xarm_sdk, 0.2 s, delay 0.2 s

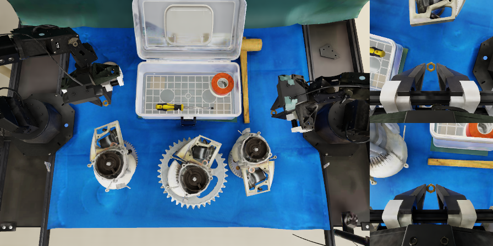R 24 -257 90, -6 43 -90, 100 8 -3, 16. L 49 243 113, -42 -10 -90, -25 97 0, 17. Camera -156 9 784, 21 0 -98, 0 -100 0
right.set_servo_cartesian([23.6, -257.3, 90.3, -178.4, -25.8, 94.0])
right.set_gripper_position(223)
left.set_servo_cartesian([49.3, 242.8, 113.2, 179.9, -25.4, -165.7])
left.set_gripper_position(223)

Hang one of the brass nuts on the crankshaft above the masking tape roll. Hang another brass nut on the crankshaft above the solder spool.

right.set_servo_cartesian([-27.8, -223.4, 161.4, -179.2, -26.4, 113.1])
right.set_gripper_position(0)
left.set_servo_cartesian([2.6, 226.4, 220.4, 180.5, -25.3, -179.8])
left.set_gripper_position(0)
